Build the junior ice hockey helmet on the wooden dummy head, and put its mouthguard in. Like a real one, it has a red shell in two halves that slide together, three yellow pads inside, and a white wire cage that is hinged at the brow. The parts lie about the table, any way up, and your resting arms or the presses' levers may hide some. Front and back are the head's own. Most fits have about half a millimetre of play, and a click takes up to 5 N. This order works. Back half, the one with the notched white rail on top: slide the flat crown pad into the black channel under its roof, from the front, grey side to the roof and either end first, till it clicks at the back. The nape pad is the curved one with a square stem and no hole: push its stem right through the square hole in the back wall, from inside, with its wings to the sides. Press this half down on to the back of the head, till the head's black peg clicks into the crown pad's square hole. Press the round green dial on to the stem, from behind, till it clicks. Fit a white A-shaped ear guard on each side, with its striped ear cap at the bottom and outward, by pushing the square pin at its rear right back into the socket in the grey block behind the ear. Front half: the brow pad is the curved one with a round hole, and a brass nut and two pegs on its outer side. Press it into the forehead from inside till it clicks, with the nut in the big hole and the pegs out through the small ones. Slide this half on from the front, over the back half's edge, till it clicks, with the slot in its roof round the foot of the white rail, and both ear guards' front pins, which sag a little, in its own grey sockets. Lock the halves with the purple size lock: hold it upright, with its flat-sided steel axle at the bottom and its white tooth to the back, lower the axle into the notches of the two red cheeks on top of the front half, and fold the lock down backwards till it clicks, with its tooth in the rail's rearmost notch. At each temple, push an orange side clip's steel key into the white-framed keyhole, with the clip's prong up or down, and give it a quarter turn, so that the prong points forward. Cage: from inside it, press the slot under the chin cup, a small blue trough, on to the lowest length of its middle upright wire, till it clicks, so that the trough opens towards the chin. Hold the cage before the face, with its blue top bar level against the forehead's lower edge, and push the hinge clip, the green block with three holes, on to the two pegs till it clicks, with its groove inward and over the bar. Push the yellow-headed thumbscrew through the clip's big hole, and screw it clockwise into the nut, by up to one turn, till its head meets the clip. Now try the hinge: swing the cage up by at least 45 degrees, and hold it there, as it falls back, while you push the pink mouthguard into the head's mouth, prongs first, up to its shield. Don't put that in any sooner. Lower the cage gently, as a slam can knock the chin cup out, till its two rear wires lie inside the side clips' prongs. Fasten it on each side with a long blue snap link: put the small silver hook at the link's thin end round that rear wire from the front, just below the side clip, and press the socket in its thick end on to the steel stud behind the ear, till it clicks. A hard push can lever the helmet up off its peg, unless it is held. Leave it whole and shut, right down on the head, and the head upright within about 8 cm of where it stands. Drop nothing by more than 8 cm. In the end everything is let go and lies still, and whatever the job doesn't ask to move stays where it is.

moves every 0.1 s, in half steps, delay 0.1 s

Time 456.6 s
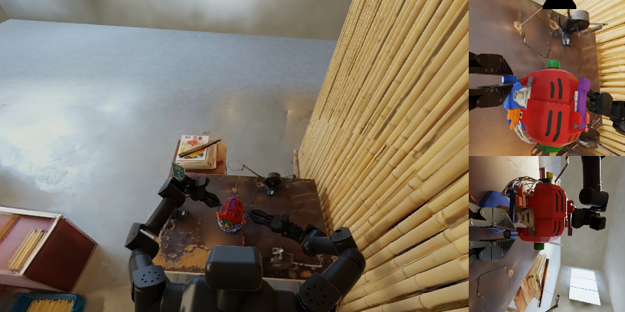C549 R530786397414521546546497589017e615714322 L484784411567574496490504401016e414736335

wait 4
R498500502496496499490 L502500500498502502490
R497500504494492501490 L502500498495502503490
R497496506496492499490 L504498501496504501490
R497500506498492500490 L504500499498506502490
R497500506500492500490 L504502501500508502490
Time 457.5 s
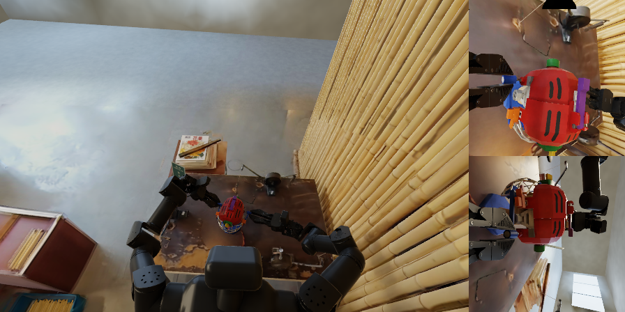C549 R529786398411522541542500591017e614714323 L485784410566575493487501401016e416735336

R495502503500492500490 L506500501500508500490
R495502503500492500490 L506500501500508500490
R495500503500492500490 L504500499500508500490
R495500503498492500490 L506500501498508500490
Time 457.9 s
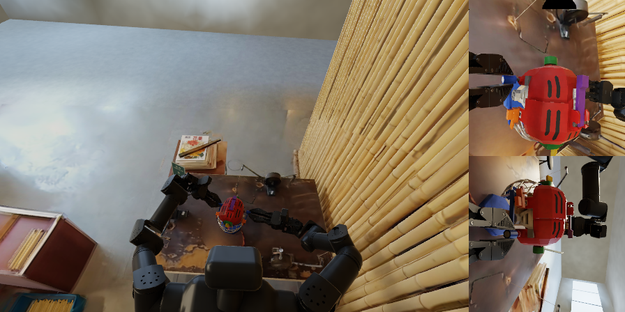C549 R528786398409522536537499593017e612715324 L486785410565575489482502402016e419734339

R493500503498492500490 L506500501498508500490
R493498505500492500490 L506498501500508500490
R495498505500492500490 L506498499500508500490
R493498503500492500490 L506500501500506500490
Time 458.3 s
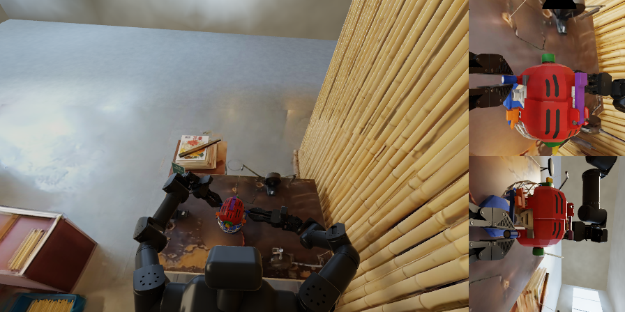C549 R527786399408523531532500595017e611716325 L488785410565575485476501403016e422732341

R493498503500492500490 L504500501500506502490
R494498501 Le500486508
R496498501 L502498500e495488505
R498500502 L502500500
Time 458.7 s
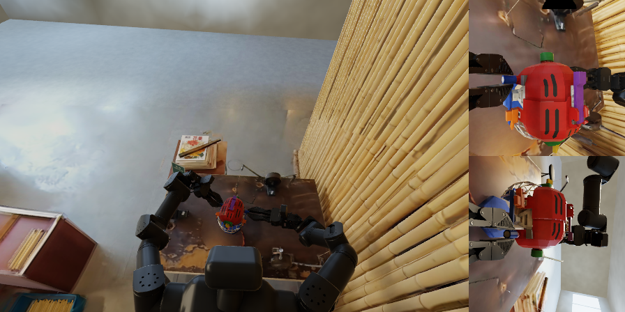C549 R526786399406523527528499596017e609717327 L488785410564575483473501404016e424730343

L504500501
L504498499
L502498498
hold
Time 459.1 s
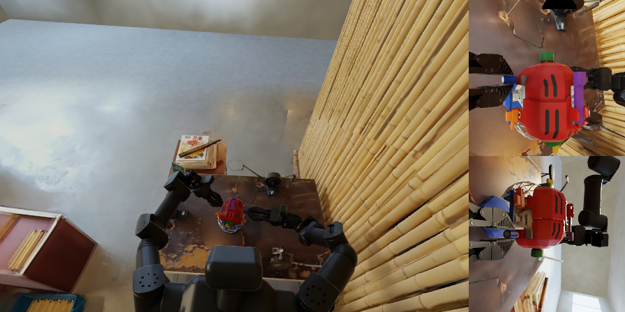C549 R526786399406523527528500596017e609717327 L488785410563575483473501404016e423729343

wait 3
R498500502 L504500499
R496500501 L504500499
R496500501 L504500499
R496498501 L507500497
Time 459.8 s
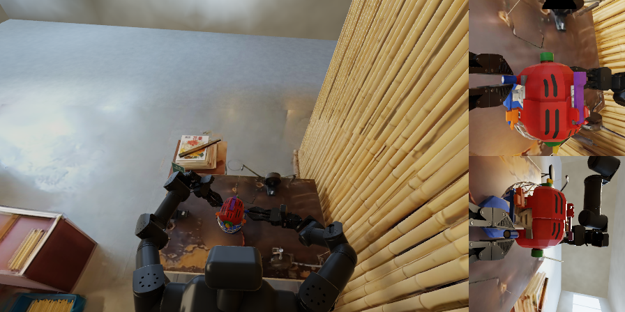C549 R526786400406523527528500596017e609717327 L488785410563575483473501404016e423730343

R496498501 L507498497
R496498501 L507500497
R496498501 L507500497
R496498501 L507500497
R496498501 L507500497
R496498501 L507500497
R496498501 L507500497
R496498499 L507500497
R498498502 L504500499
R502498502 L500500500
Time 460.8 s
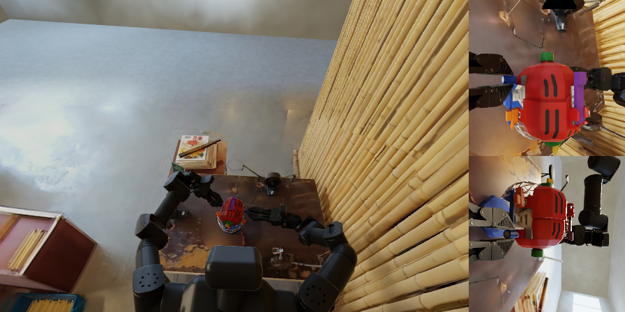C549 R526786400406523527528500596017e609717327 L488785410563575483473501404016e423730343

R500498500500500500514 L500500500500500500514
R500500500500500500514 L502498500500498500514
R500500500500500500512 L502498500500500500512
R502502500500500498505 L496502501500500502505
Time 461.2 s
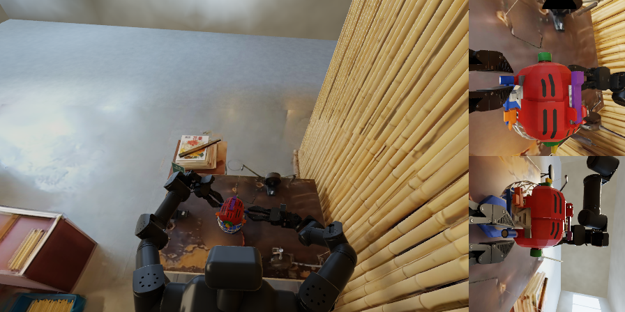C549 R526785400406522527528500596027e609717327 L489784410564575483473501404026e423730343

R502502498 L495502503
R504504499 L495500503
R504506499 L496500501
R504504499
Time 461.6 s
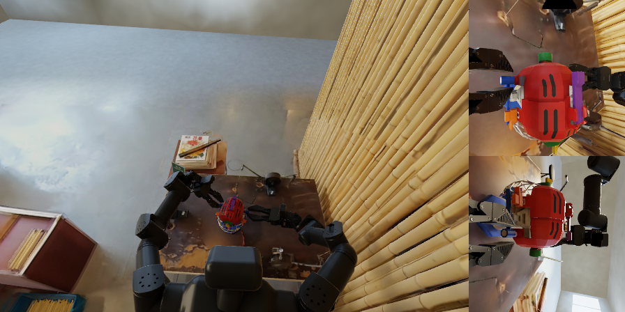C549 R526785400406523527527499596029e609716327 L489784410564575483473501404029e423729343

hold
hold
R507498497 L493494503
R515496495 L487488504
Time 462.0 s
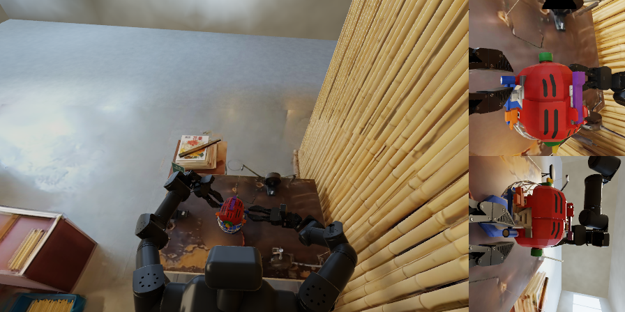C549 R526786400407523527528500596029e609716327 L488784410563575483472501404029e423729343

R530492494 L479478504
R536488495 L473472503500496500500
R544486503500496500500 L460468498503492505500
R549482510502494502500 L449470490502492509500
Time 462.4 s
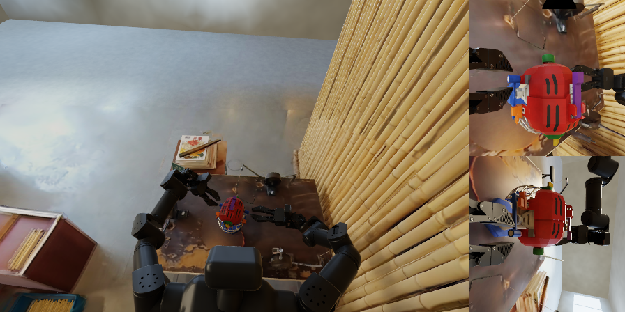C549 R532784398406523526526500596029e612715325 L483780411563576484475501403029e419728342

R547482519502496500500 L450476484502492509500e434486475
R539488518500496500500 L458482484502492509500e441484476
R529488518502496500500 L464490487502492509500
R522492514502496500500 L478490488503494505500
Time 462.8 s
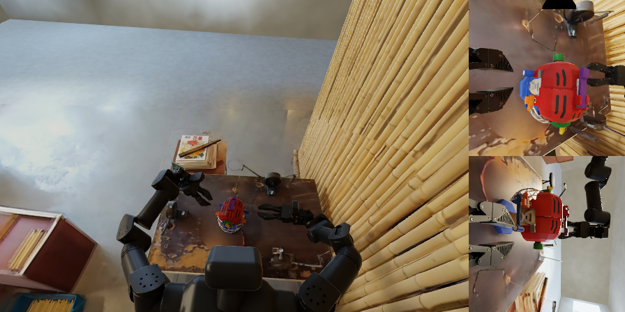C549 R541781401405523522522500597029e612715324 L473776409558581489481501402029e407726337

R514494511 L480494488501496504500
R512494511500498500500 L483494491501496504500
R509494508 L487496493
R508494510500498500500 L487498493502498502500
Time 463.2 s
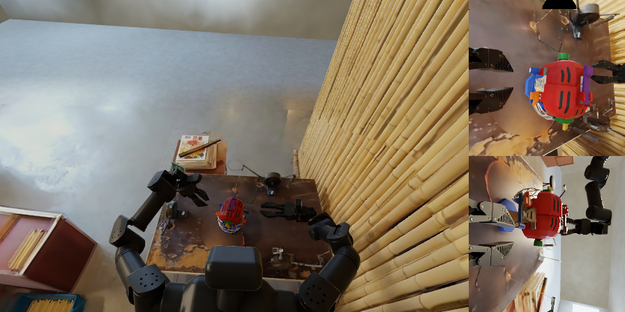C549 R544780402405523520520500598029e611716325 L469774407556583492485501401029e402725334

R507496507 L487498493501496504500
R507496507502498500500 L489498494
R507496505 L491498494500498502500
R505496507 L493500497e489488496
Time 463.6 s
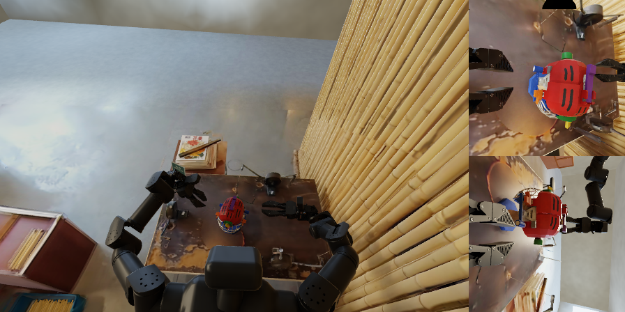C549 R546780404404523518519500598029e610717325 L466774406554584494487501401029e399724333

R501496504 Le490488498
hold
hold
hold
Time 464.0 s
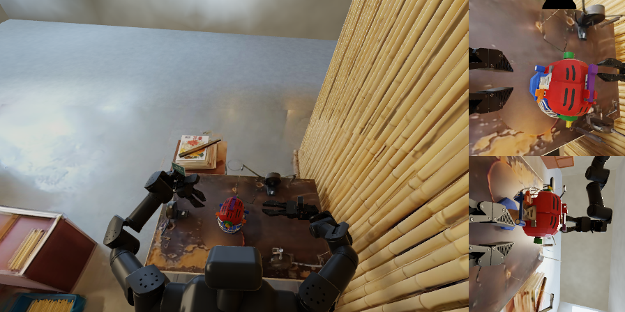C549 R546779404404523518519499598029e610717326 L465774405553584494487501401029e398723332

hold
hold
hold
hold
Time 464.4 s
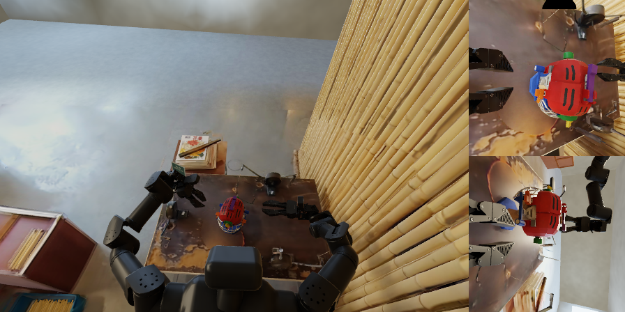C549 R546779404404523518519499598029e610717326 L465774405554584494487501401029e398723332

hold
hold
hold
hold
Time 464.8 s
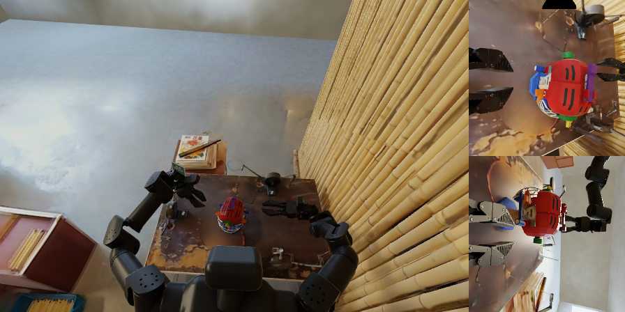C549 R546779404404523518519499598029e610717326 L465774405554584494487501401029e398723332

hold
hold
hold
hold
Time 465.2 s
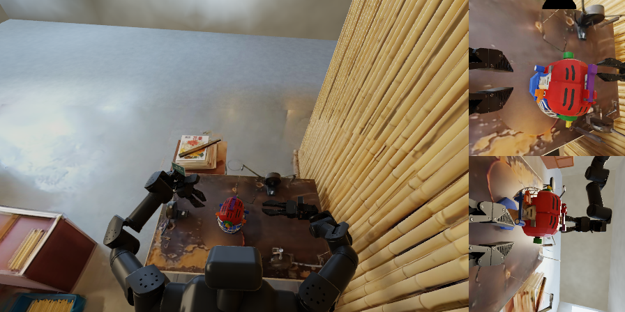C549 R546779404404523518519499598029e610717326 L465774405554584494487501401029e398723332

done
